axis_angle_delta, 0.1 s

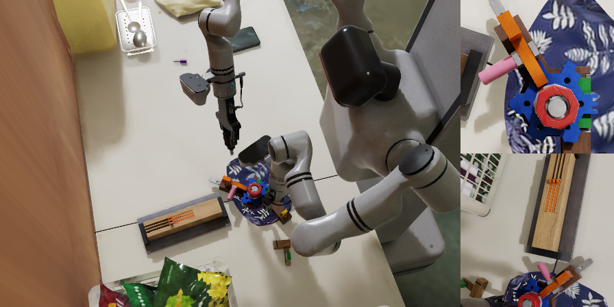R 300 -103 181, 0 42 -91, 34 -85 -40, 31. L 205 49 50, 0 0 -100, -90 -44 0, 46. Camera 436 542 1385, -9 -44 -89, -98 21 0

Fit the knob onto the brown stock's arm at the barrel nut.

right position: 0.0 0.0 0.0; gripper: 0.0
left position: 0.1 -0.3 -0.6; rotation: -0.45 -0.62 -0.64 0.2; gripper: 4.7
